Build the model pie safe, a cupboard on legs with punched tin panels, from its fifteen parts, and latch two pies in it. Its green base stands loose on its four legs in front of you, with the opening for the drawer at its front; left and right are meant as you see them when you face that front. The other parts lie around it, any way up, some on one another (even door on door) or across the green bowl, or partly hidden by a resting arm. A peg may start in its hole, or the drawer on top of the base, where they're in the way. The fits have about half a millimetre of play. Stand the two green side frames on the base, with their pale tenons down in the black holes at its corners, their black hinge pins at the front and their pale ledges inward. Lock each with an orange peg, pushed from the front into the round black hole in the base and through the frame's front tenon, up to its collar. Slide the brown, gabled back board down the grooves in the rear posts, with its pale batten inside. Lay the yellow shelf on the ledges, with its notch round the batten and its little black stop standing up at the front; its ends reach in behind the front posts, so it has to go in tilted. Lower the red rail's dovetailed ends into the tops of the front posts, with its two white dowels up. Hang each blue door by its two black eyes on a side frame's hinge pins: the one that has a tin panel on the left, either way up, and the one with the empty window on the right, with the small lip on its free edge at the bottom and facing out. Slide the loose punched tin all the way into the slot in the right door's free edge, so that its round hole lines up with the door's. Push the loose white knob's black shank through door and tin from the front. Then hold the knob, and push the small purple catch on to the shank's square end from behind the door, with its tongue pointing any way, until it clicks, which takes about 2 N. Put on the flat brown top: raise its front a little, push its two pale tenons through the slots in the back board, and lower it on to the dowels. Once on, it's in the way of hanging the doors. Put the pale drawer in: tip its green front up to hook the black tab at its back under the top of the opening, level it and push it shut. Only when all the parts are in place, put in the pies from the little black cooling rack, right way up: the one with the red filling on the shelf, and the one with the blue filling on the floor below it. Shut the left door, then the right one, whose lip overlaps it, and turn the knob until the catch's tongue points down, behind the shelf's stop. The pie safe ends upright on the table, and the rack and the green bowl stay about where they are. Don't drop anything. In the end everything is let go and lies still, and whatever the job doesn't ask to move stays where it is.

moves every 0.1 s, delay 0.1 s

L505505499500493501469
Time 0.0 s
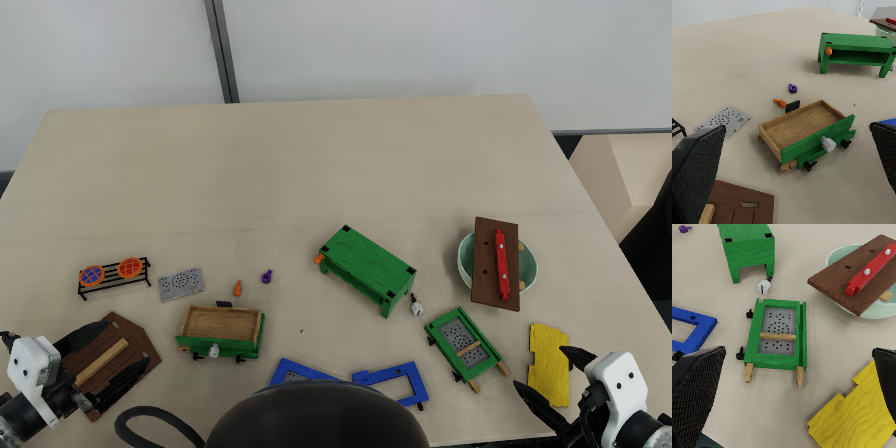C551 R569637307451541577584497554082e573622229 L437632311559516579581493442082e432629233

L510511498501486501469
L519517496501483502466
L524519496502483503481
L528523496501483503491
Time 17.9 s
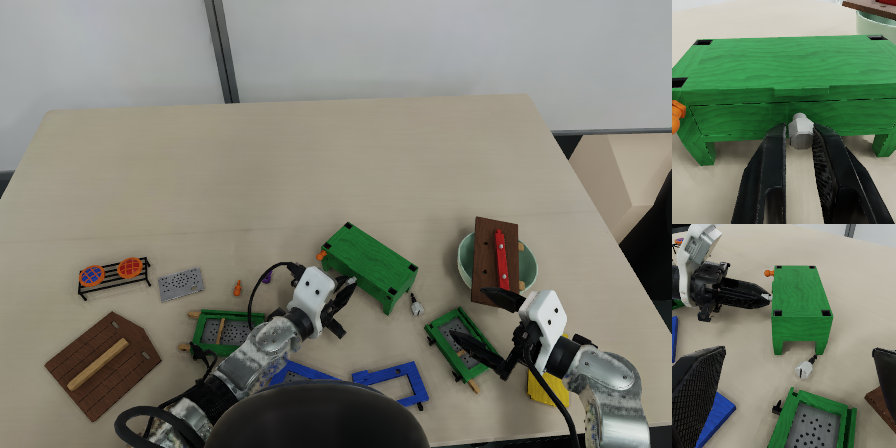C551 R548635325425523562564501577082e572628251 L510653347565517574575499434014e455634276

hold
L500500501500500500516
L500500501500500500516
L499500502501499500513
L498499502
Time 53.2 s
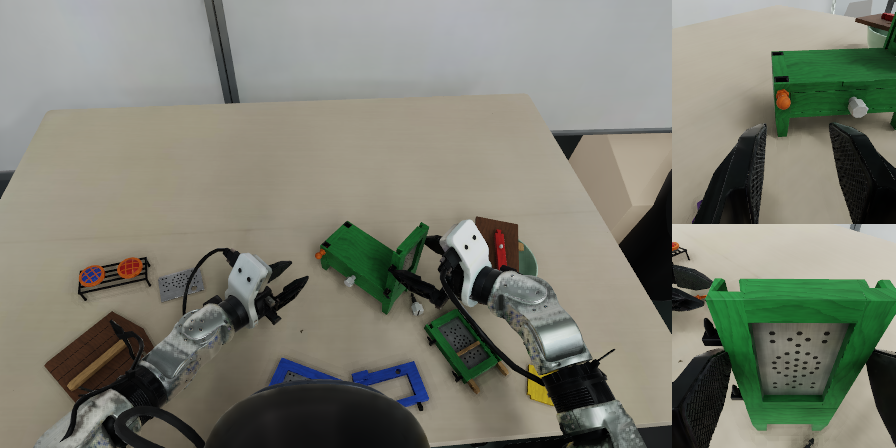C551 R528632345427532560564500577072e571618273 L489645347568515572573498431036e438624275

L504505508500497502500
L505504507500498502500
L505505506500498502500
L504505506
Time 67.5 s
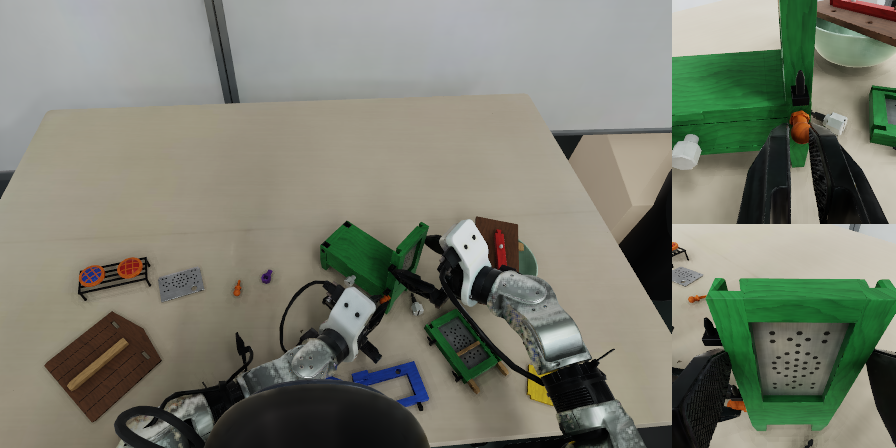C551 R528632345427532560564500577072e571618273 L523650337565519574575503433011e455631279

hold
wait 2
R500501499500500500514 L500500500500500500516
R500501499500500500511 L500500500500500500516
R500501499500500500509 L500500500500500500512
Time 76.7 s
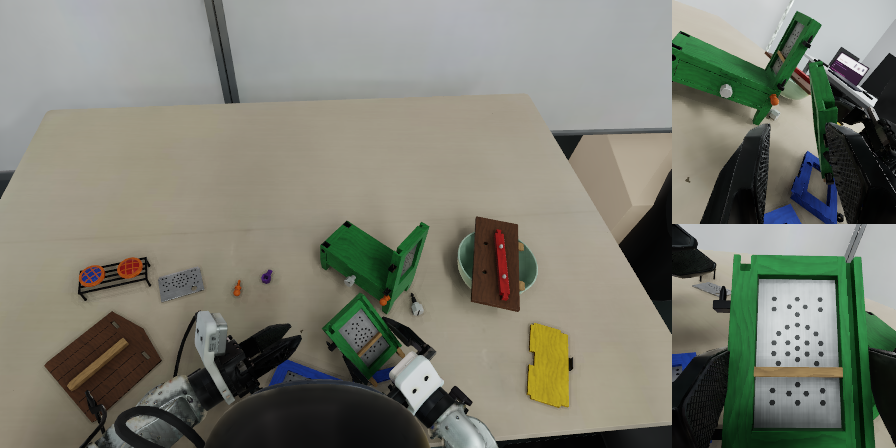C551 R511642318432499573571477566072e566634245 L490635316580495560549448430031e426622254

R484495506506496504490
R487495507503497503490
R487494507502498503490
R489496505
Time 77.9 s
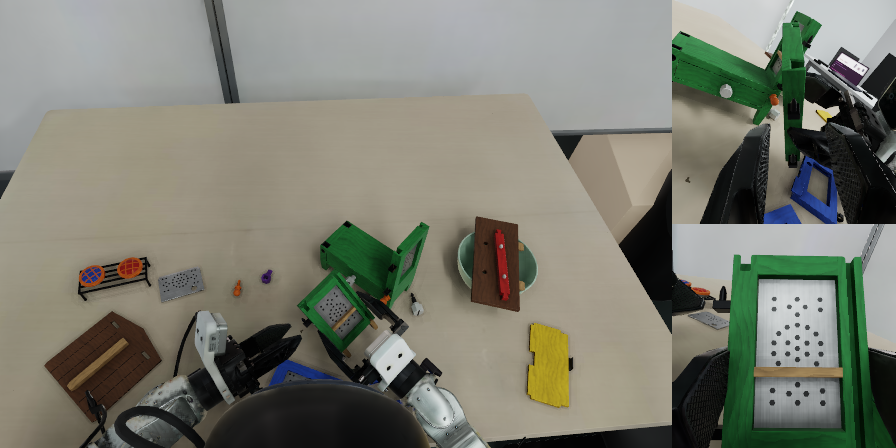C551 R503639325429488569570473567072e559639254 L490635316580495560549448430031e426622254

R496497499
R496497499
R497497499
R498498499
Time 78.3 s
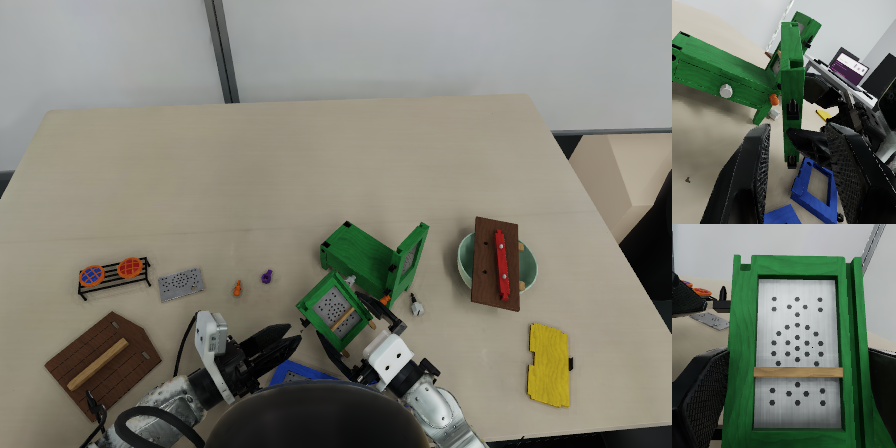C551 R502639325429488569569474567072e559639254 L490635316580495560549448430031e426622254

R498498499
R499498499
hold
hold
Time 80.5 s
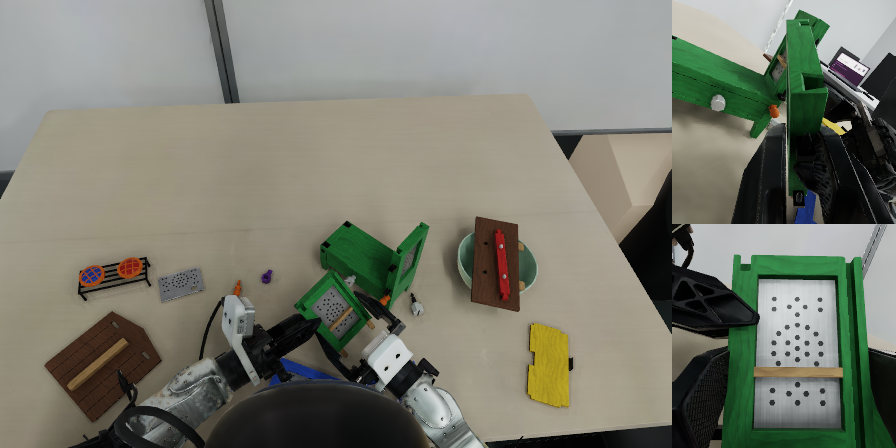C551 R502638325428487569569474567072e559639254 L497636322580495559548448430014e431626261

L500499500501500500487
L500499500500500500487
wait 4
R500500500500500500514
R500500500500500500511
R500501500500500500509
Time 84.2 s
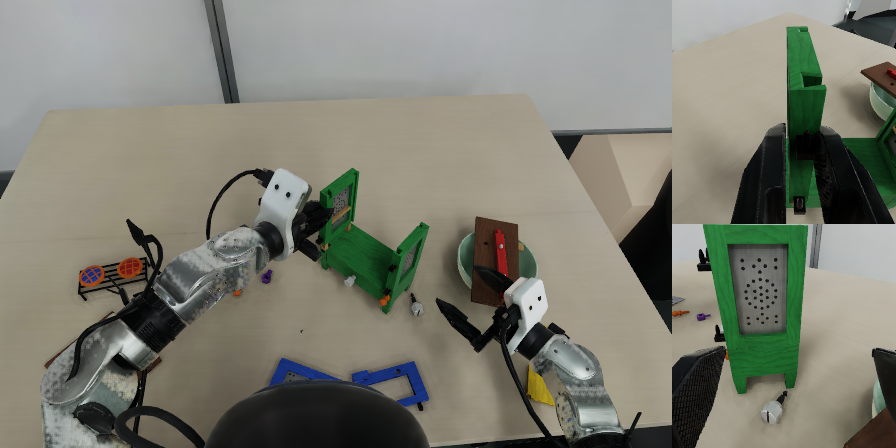C551 R546636336433507574574500567082e575623257 L500619358562526574577496436014e444607287

R504494503 L500502510503499501490
R504494503 L500502509
R504495502 L500502508
R503497501 L500501508
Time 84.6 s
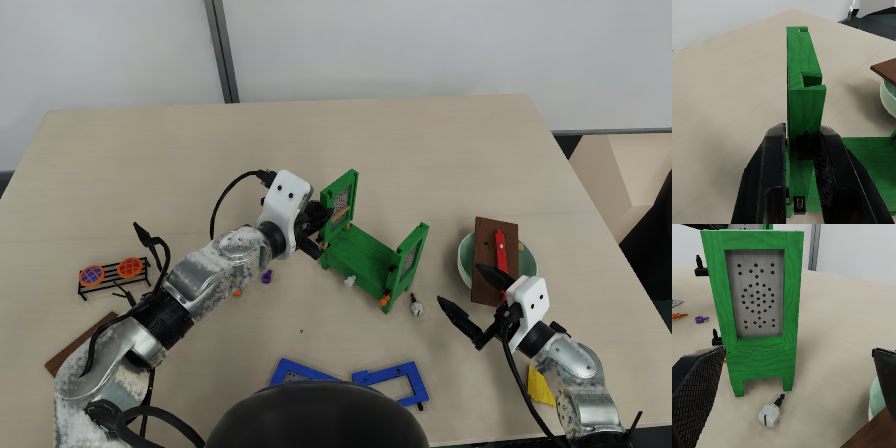C551 R546635337433506574574500567082e575623257 L500622360561526574578498437014e446608288

R502499501 L501501507
L501500506
L501498504
L500496503
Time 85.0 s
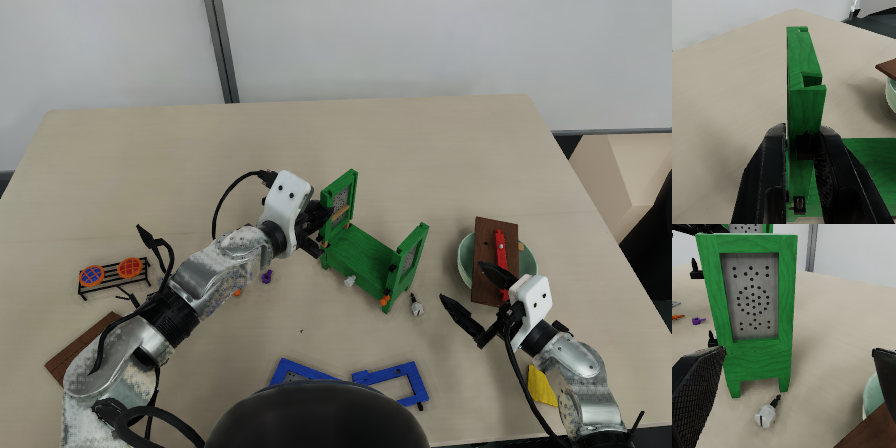C551 R547634337434506575575500566082e575623257 L500623362561526575578498437014e447609289

L501496502
L501496502
L501496502
L501496501
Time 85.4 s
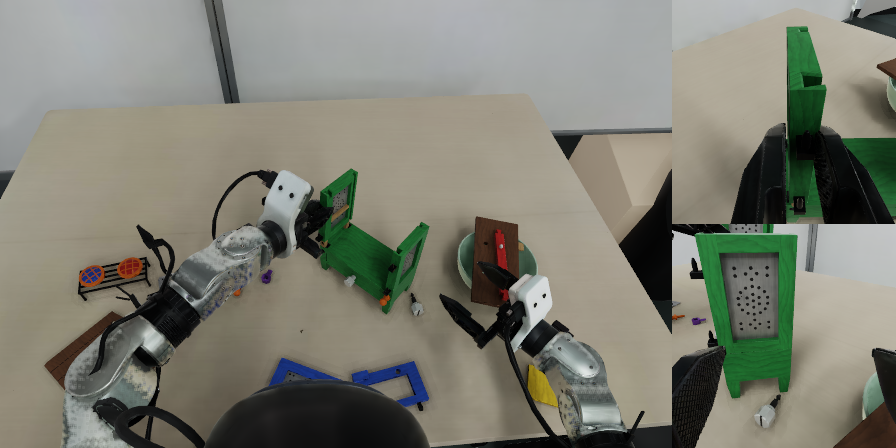C551 R547634337434506575575500566082e575623257 L500623362561526575578498437014e447609289

L501496501
L501497500
L500498500
hold
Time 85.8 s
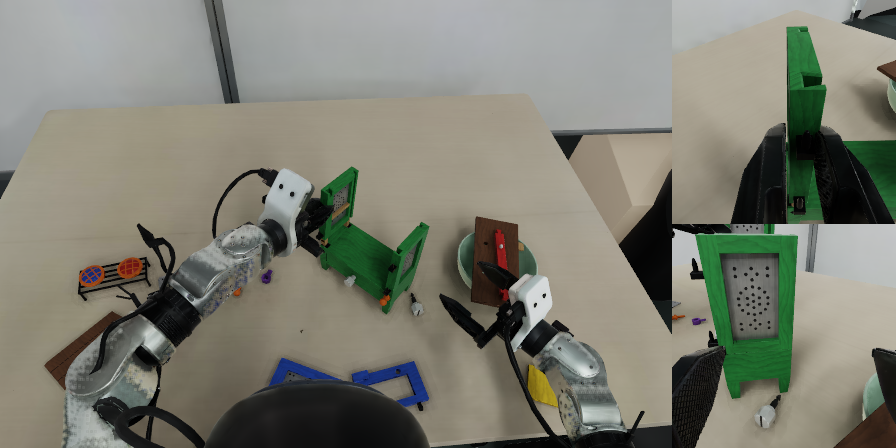C551 R547634337434506575575500566082e575623257 L500622362561525575578499437014e447609289

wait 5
L499502501503499498490
L499504501506499496490
L499506501505499496490
L501505500503500498490
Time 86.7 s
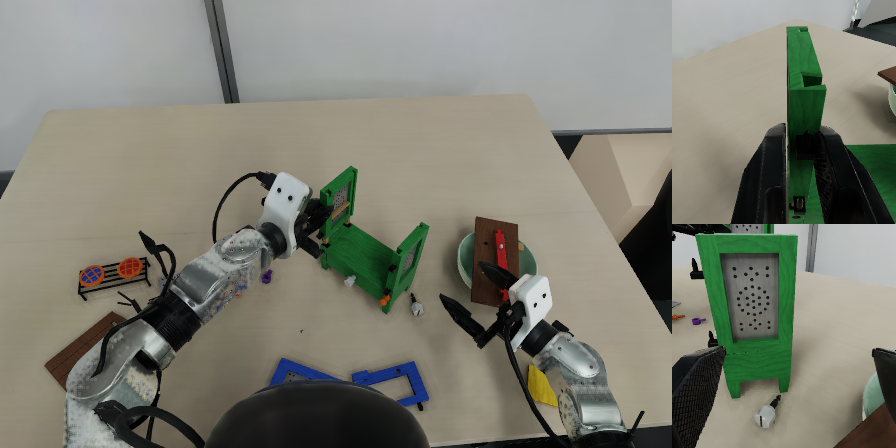C551 R547634337434506575575500566082e575623257 L500623362561520576578499437014e447610288

L500503500
L500504500
L500505499
L500505499
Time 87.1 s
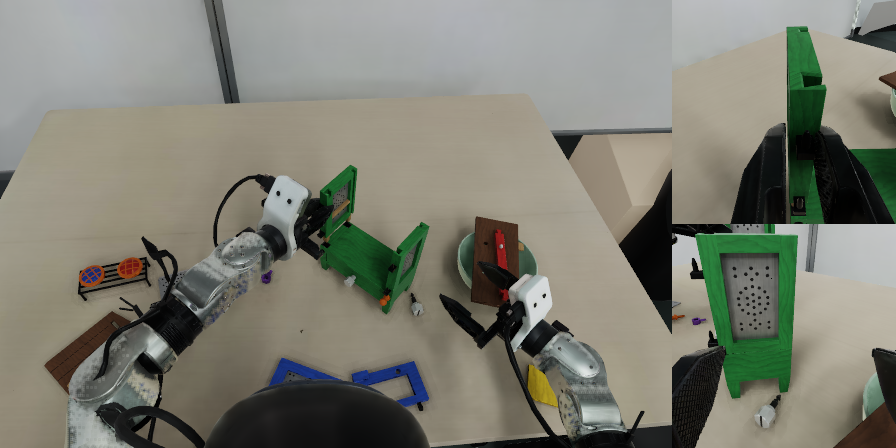C551 R547634337434506575575500566082e575623257 L500623363561518577578500438014e447612288

L501505499
L501503499
L501502499
hold
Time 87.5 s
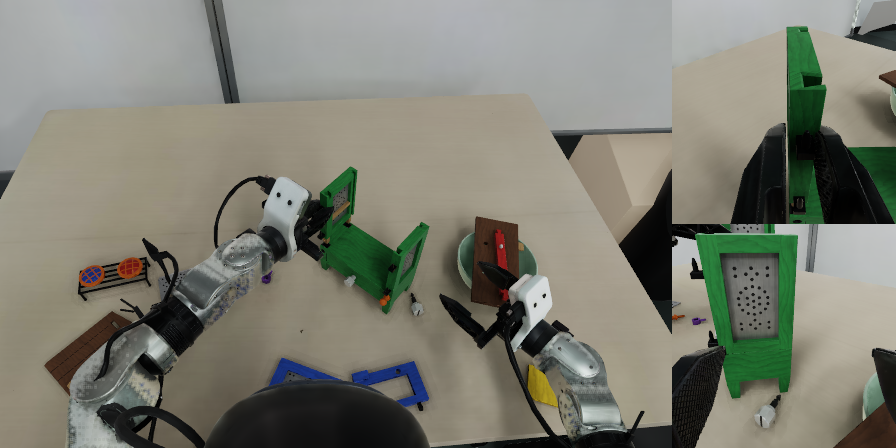C551 R547634337434506575575500566082e575623257 L500624363561518577578500438014e447612288

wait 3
L500501500
L500502500
L500503500
L500502500
L500502501
L500502501
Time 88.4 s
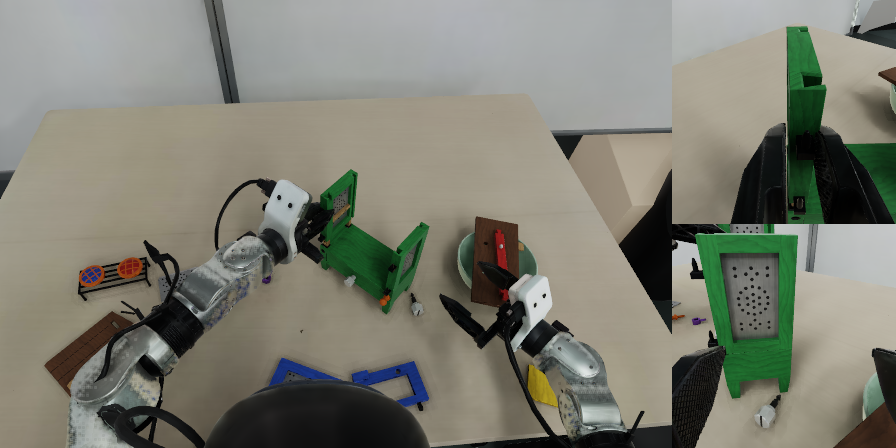C551 R547634337434506575575500566082e575623257 L500625362561518577578500437014e447612288

L500503501
L499503500
L500504500
L500505500
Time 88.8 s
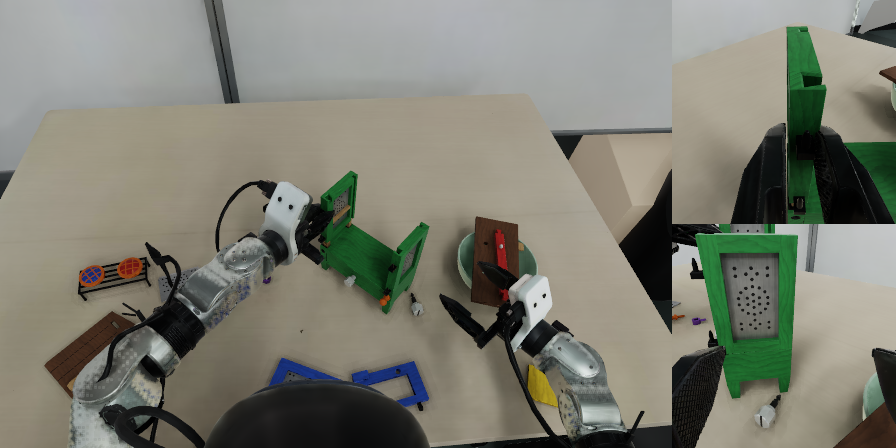C551 R547634337434506575575500566082e575623257 L500625362561518577578500438014e448613288

L500507500
L500508500
L500508500
L500511500
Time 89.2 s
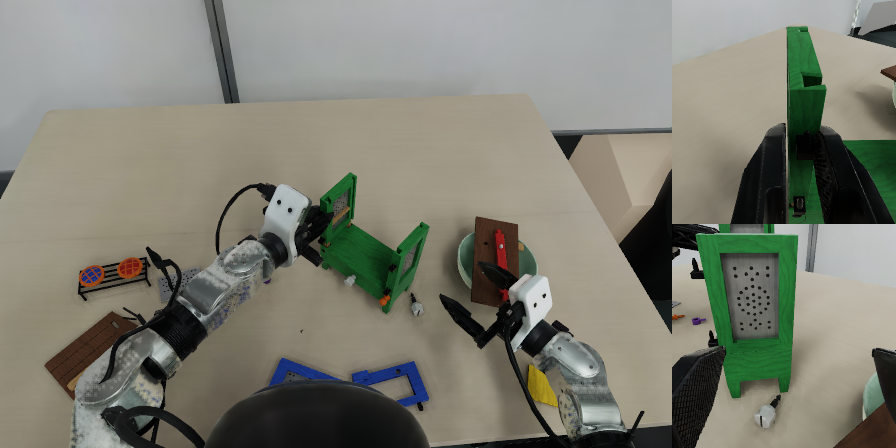C551 R547634337434506575575500566082e575623257 L500627363562517577578500438014e448614288

L500512500
L500511500
L500506500
L500503500
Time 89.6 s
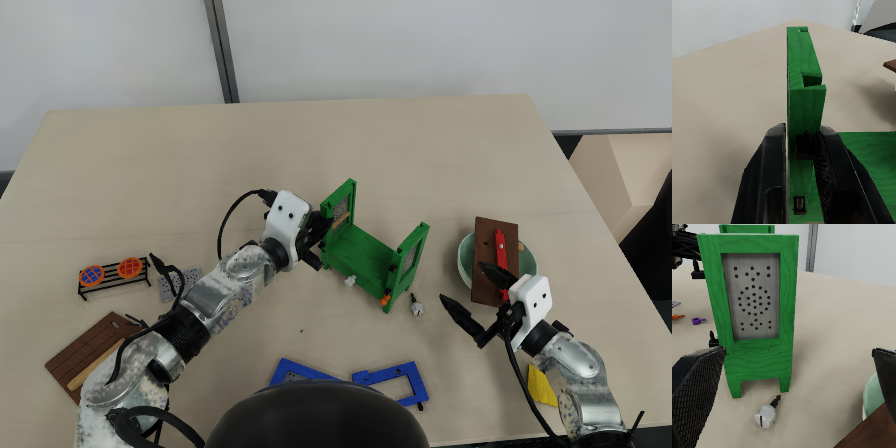C551 R547634337434506575575500566082e575623257 L500630363561518577578500438014e449615287

hold
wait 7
L500501500499500501523
L500502500499500501523
L500501500499500500518
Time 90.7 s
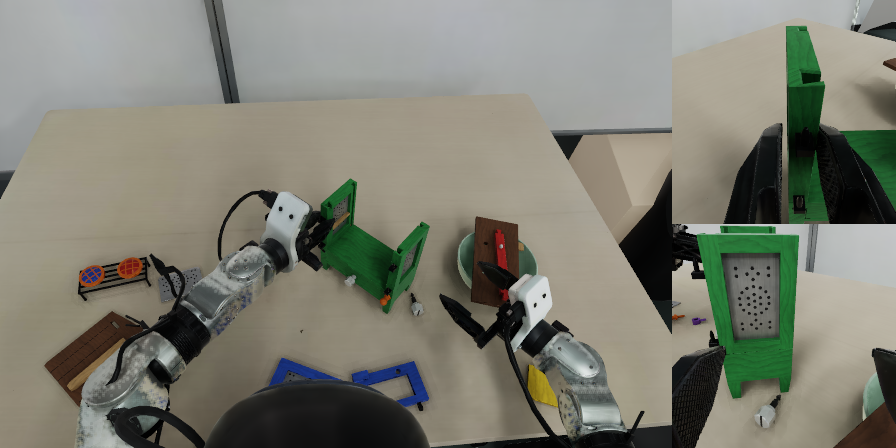C551 R547634337434506575575500566082e575623257 L500631362561519577578500438025e449615287

L500498500
L500497501
L500497500
L500497500
L491495489
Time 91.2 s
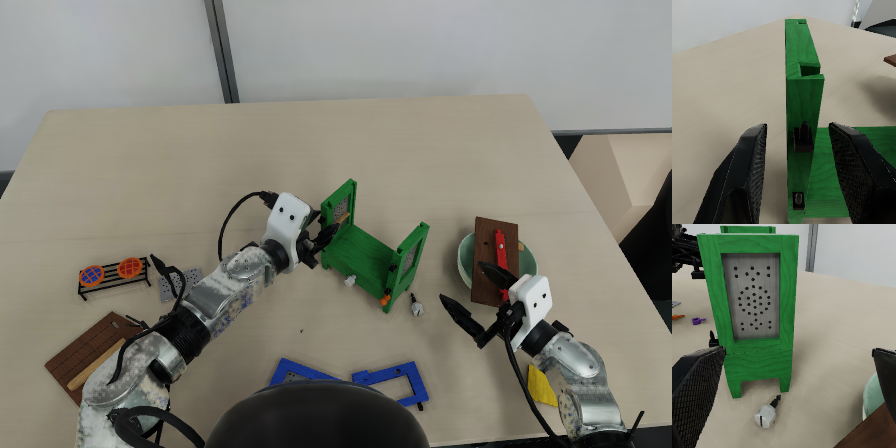C551 R547634337434506575575500566082e575623257 L500631362562519576578500437035e448615287

L481493479501500499500
L476494471498500501500
L478495469496501502500
L485497477495501502500
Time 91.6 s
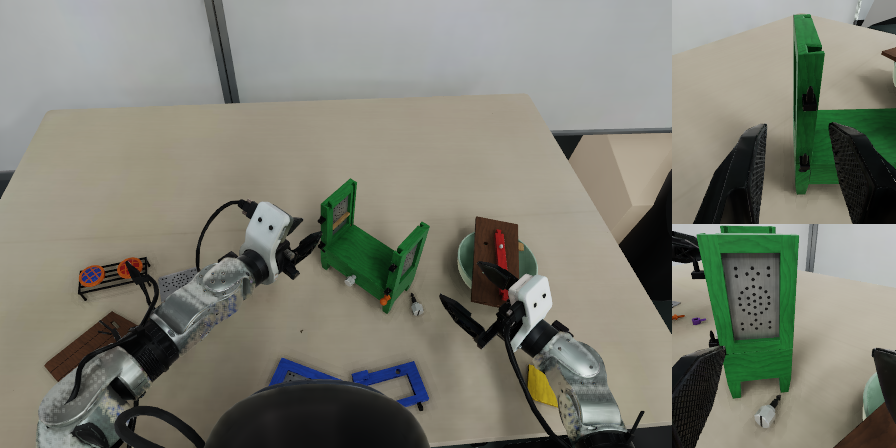C551 R547634337434506575575500566082e575623257 L492629356560520577579501438035e440614282

L482502480494501503500
L474506481493501504500
L466509479492500505500
L468509479492500504500
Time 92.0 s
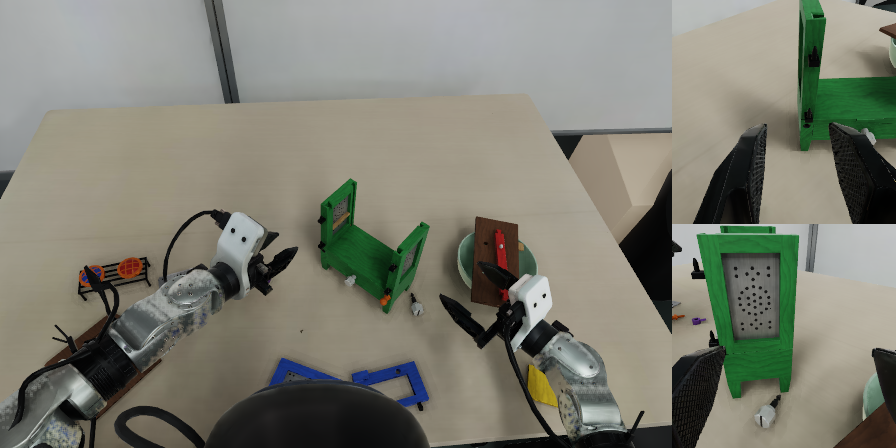C551 R547634337434506575575500566082e575623257 L483630348559529575579502438035e431610275

L468510480492500504500
L467510481492500504500
L466510481493500504500
L465511481493500504500
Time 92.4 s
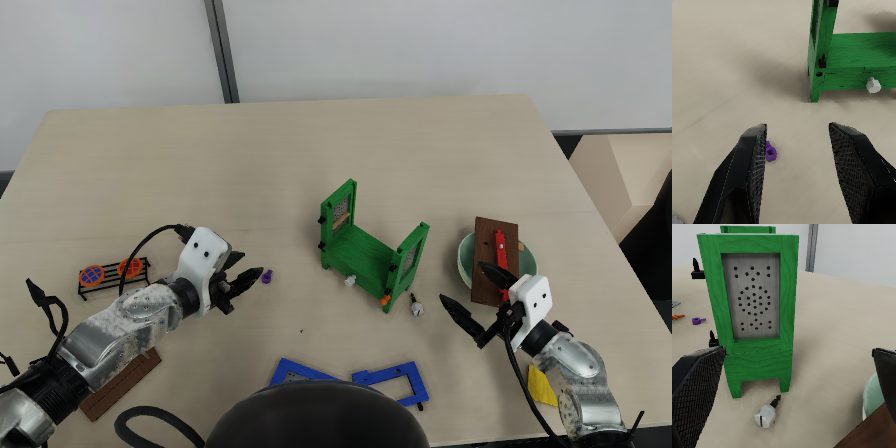C551 R547634337434506575575500566082e575623257 L471633341557539572578501438035e425605267

L465511482493500504500
L464510483493500504500
L463511483493500504500
L461512483493499504500
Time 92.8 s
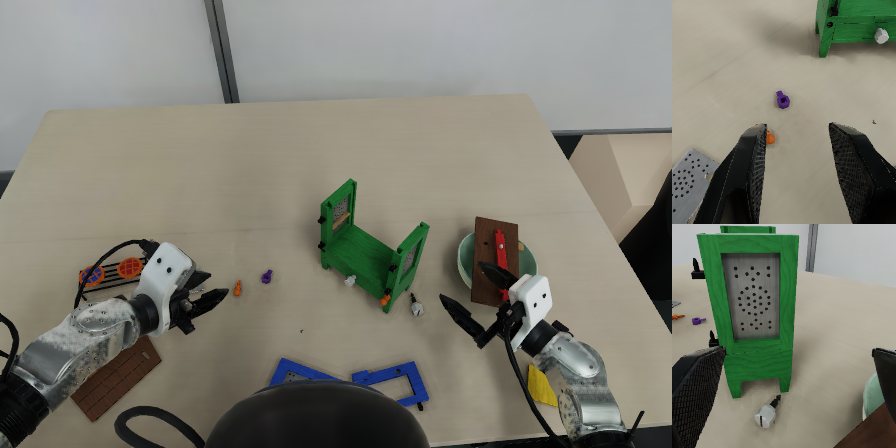C551 R547634337434506575575500566082e575623257 L459637334555548568578500437035e422600261

L461513483494499505500
L460514483494499505500
L460514483493499506500
L458516483493499507500
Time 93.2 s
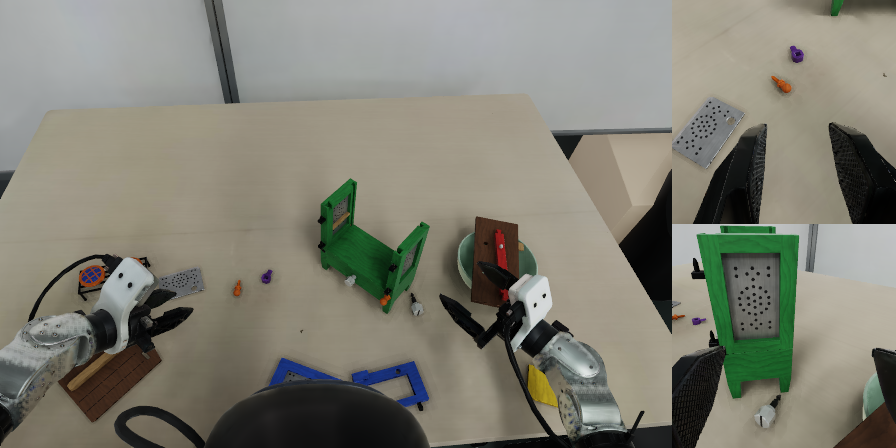C551 R547634337434506575575500566082e575623257 L447640328553555564577499437035e421596256

L457516482493499507500
L456517482493498507500
L456517482493498507500
L456517482492498508500
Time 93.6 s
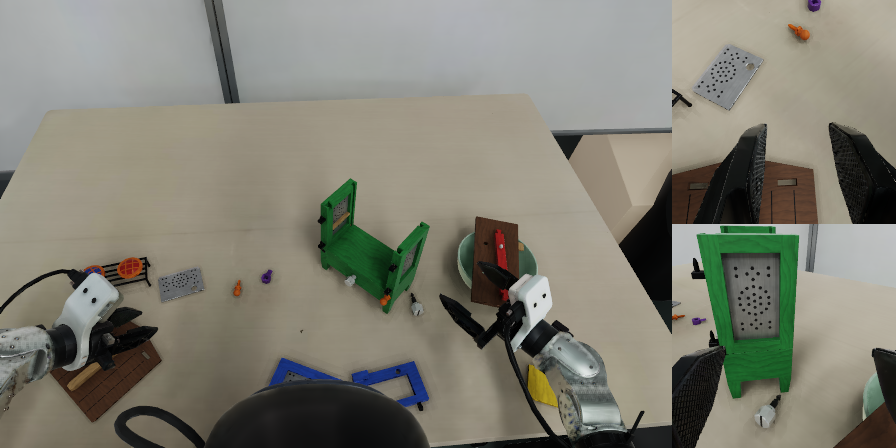C551 R547634337434506575575500566082e575623257 L435645322550563560577498437035e421595254

L458516483492498508500
L470514486494499505500
L474515487494499504500
L476515489495499504500
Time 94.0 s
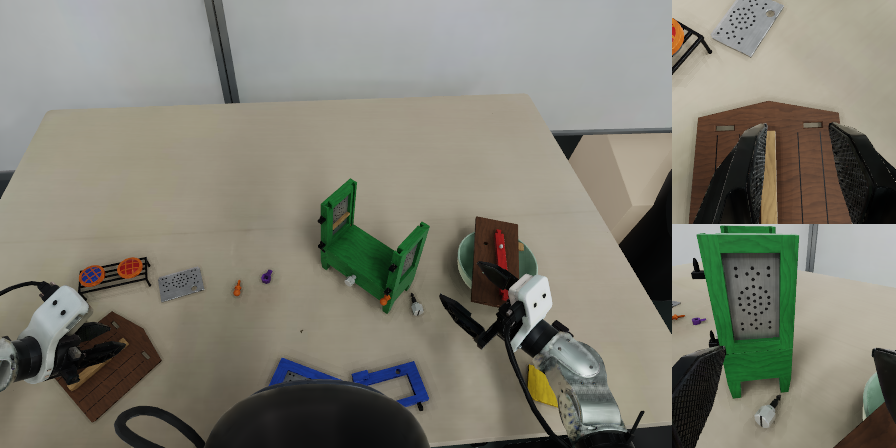C551 R547634337434506575575500566082e575623257 L425649318546569555577499437035e421597255

L477515490495498505500
L479512490495498505500
L482511490495498504500
L484510491496498503500e500508499
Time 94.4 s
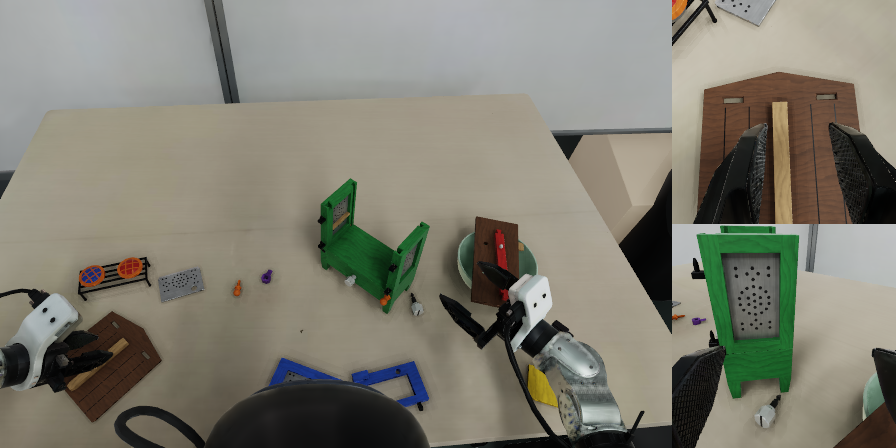C551 R547634337434506575575500566082e575623257 L420652316544573553577499437035e421600256

L486508493497498503500e500508498
L486506494498498503500
L486504496498498503500
L486506494497498503500
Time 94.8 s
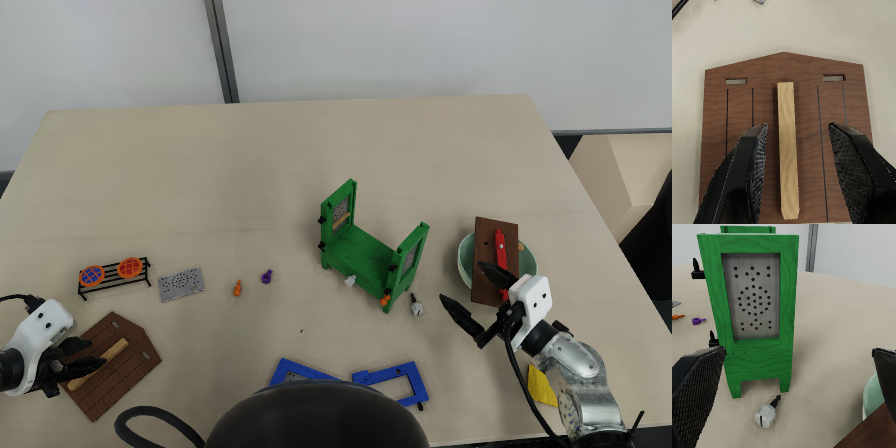C551 R547634337434506575575500566082e575623257 L417655315543574551578499437035e421602256

L489505494497499503500
L491503495498499502500
L493503495
L494503495
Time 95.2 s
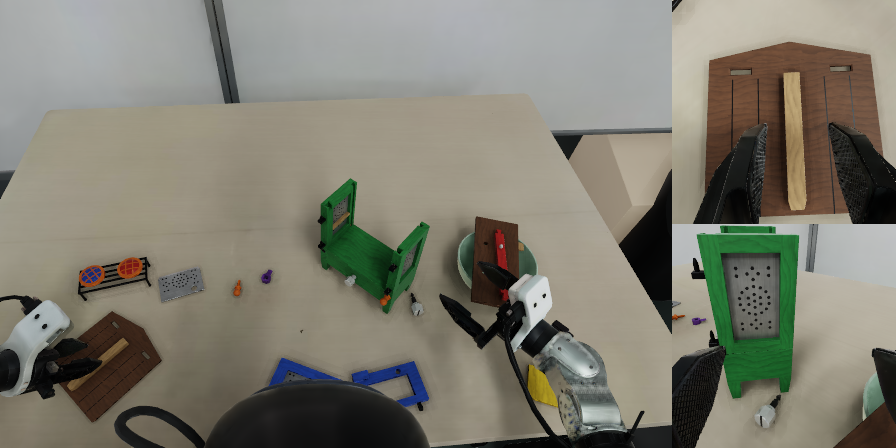C551 R547634337434506575575500566082e575623257 L416655314542575551577499437035e421603256

L494503495
L494503495
L494502496
L496502496
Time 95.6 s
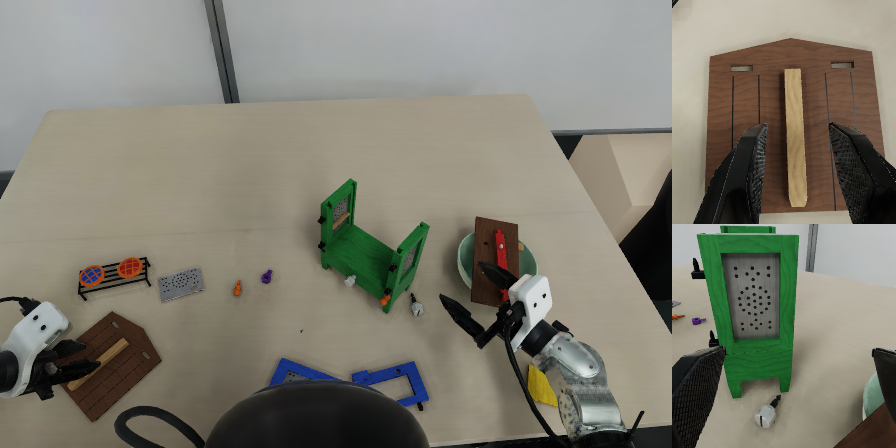C551 R547634337434506575575500566082e575623257 L415656314542575550578499437035e421603256

L497501497
hold
hold
hold
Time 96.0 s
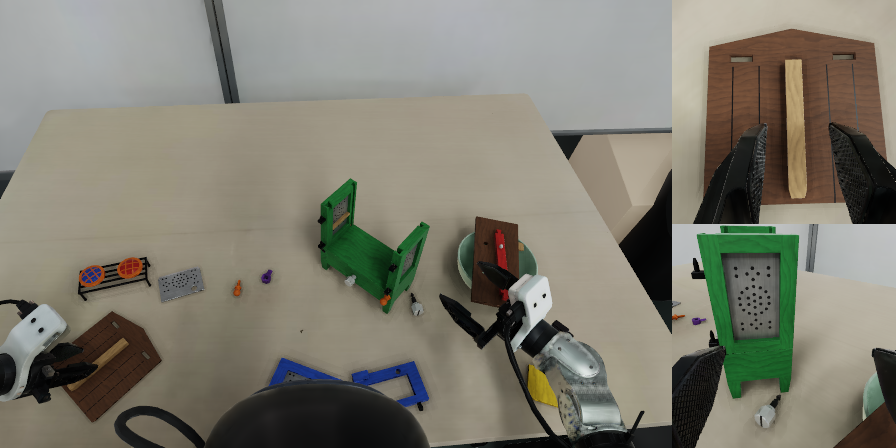C551 R547634337434506575575500566082e575623257 L414656313541576550578499438035e421603256

L503505504
L506510507
L506512509
L504509506
L503507505
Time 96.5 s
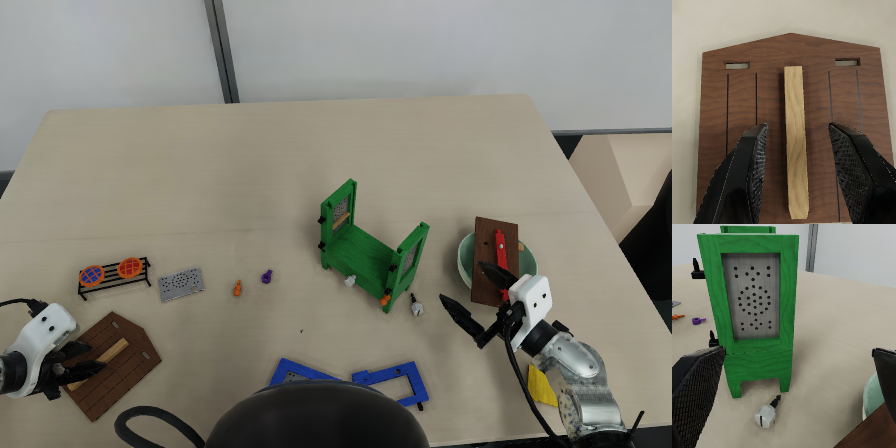C551 R547634337434506575575500566082e575623257 L416659315541576550578499437035e422605258

L504507505
L505508505
L504508505
L504507505
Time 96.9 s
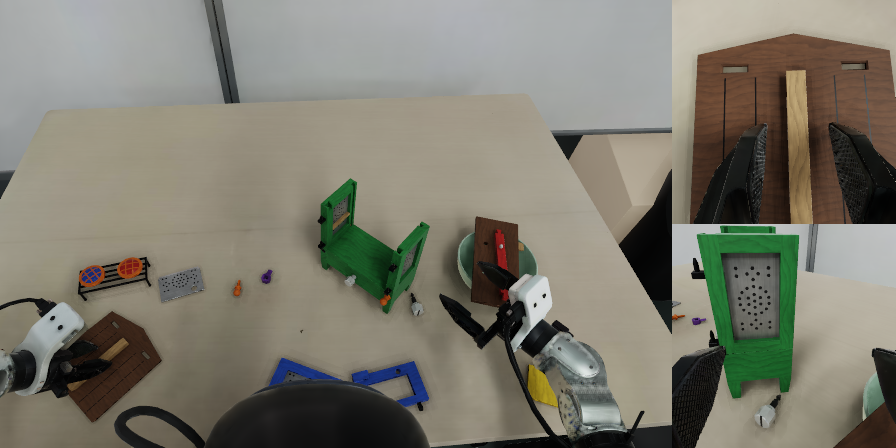C551 R547634337434506575575500566082e575623257 L417661316541576550578499438035e422607259

L505507506
L503505504500500500465
L502503503500500500465
L502501502500500500479
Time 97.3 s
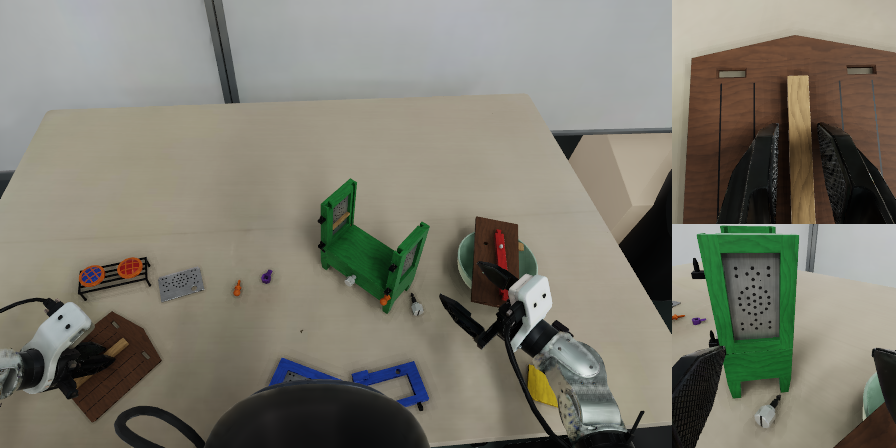C551 R547634337434506575575500566082e575623257 L417663318541577550578499438017e423608260

L503501501500500500489
L503501501500500500489
L502501501500500500489
hold
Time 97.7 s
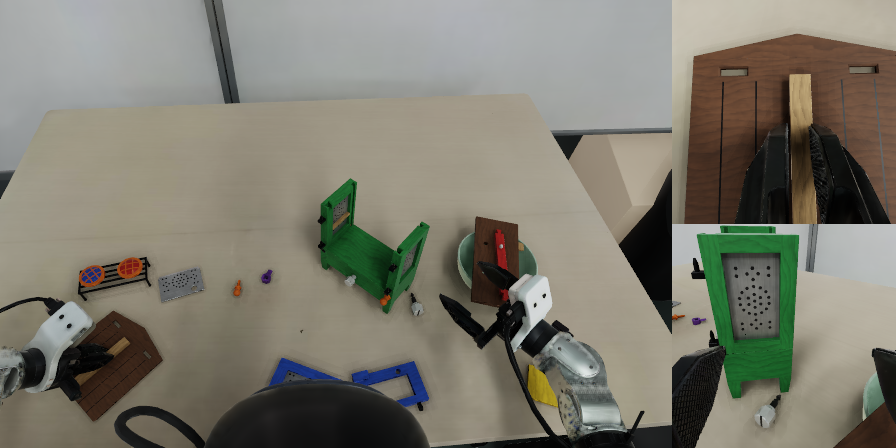C551 R547634337434506575575500566082e575623257 L418663318540577550578499438012e423608260

hold
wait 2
R492490493496497505460 L501489500501500499490
R485481485491494510460 L501478500502501499490
R477475479489492514460 L511472501508502496490
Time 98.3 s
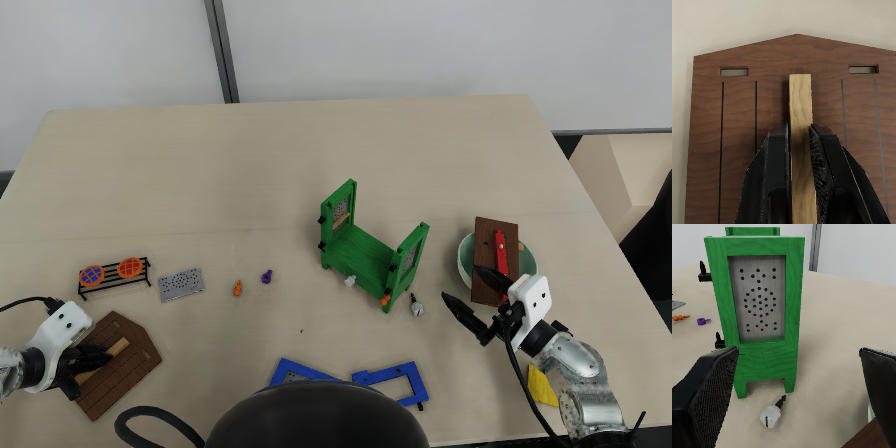C551 R546633336432507573573503568058e576622256 L418662318540577549578499438012e423607259

R473475477490492515472 L521472503513502493490
R476480480492494512485 L525476505514503492490
R475482481493494511495 L531474508516503491490
R472484480492494511500 L535474508516503491490
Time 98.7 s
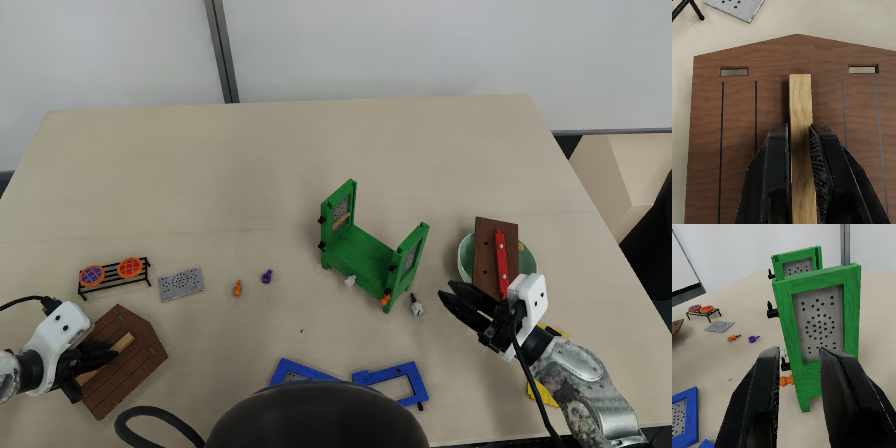C551 R538626328425505566565522572021e579618252 L423655317545569556577501436012e421602254

R473487480492494511500 L535475507515503492490
R472492481492495511500 L537476508515503492490
R470495483492495510500 L538477507515502492490
R468498483492494511500 L540477506515503492490
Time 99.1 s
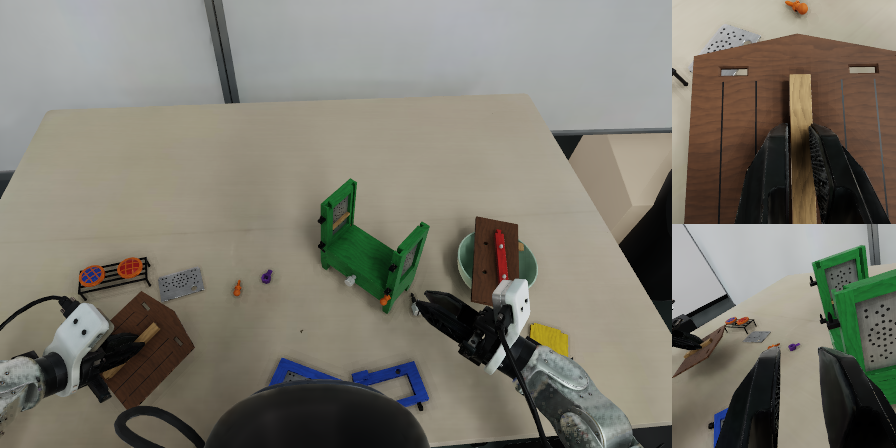C551 R528622321421501561557536574021e579617250 L435650318552556564575505434012e420599251

R465503489491494509500 L540478505515503492490
R463505495492495508500 L541479504515503492490
R462508498493496507500 L541480503515503493490
R475509498494497505500 L543481502514503493490
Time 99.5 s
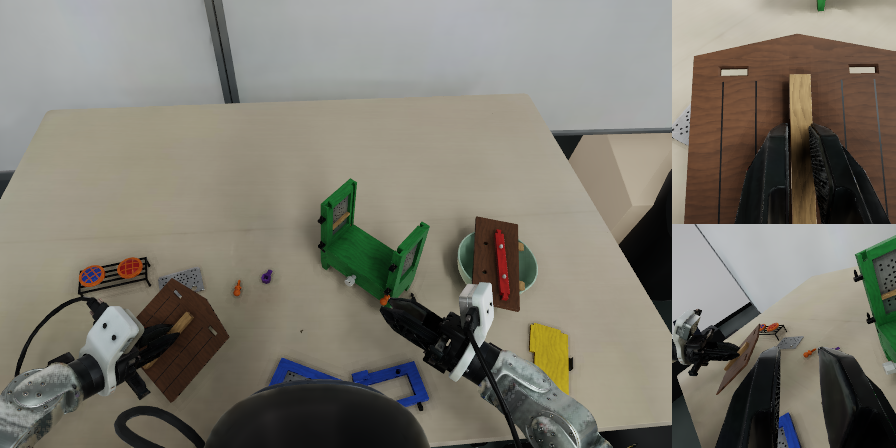C551 R516621319417496556548547574021e577621252 L449644320558541571574510434012e420599251

R489508498496498501500 L543482502514504493490
R498506498 L543482501514504493490
R499504499 L542481502514504493490
R499503499 L543481501514504494490
